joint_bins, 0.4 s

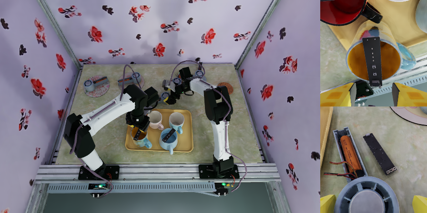R joints 17 131 95 -30 -44 -59, 450 -46 53, 8 75 -66, 100 -9 2, 80. L joints -47 96 88 -88 3 -21, 179 99 174, -12 5 -99, -44 -90 0, 40. Camera -168 2 960, 51 -1 -86, -1 -100 1

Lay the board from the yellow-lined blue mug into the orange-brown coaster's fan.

128 129 131 124 128 126 221 128 129 124 130 129 122 110
